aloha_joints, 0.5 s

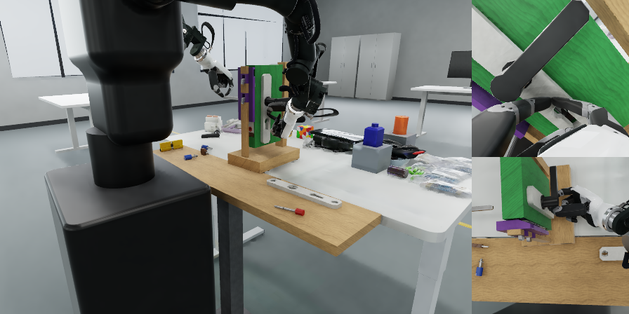R joints 78 -15 -37 59 35 24 5, 435 -12 181, -16 99 0, 70 11 -71, 0, tips -3 127 200, -3 148 204, -13 120 143, -34 125 145, -52 130 146. L joints -122 27 58 -116 20 34 31, 397 189 227, 3 -26 -97, 99 14 0, 9, tips 11 121 203, 12 151 207, 20 120 144, 41 126 145, 59 131 145. Camera -231 -769 348, 55 78 -30, 81 -58 -1
[-2.134, 0.476, 1.007, -2.031, 0.347, 0.602, 0.548, 0.09, 0.011, 0.121, 0.203, 0.012, 0.151, 0.207, 0.020, 0.120, 0.144, 0.041, 0.126, 0.145, 0.059, 0.131, 0.145, 1.359, -0.256, -0.654, 1.030, 0.619, 0.417, 0.095, 0.00, -0.003, 0.127, 0.200, -0.003, 0.148, 0.204, -0.013, 0.120, 0.143, -0.034, 0.125, 0.145, -0.052, 0.130, 0.146]

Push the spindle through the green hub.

[-2.145, 0.362, 0.947, -1.957, 0.210, 0.551, 0.556, 0.00, 0.011, 0.121, 0.203, 0.012, 0.151, 0.207, 0.020, 0.120, 0.144, 0.041, 0.126, 0.145, 0.059, 0.131, 0.145, 1.358, -0.255, -0.653, 1.028, 0.620, 0.417, 0.094, 0.00, -0.003, 0.126, 0.200, -0.003, 0.147, 0.204, -0.013, 0.120, 0.143, -0.034, 0.125, 0.145, -0.052, 0.130, 0.146]
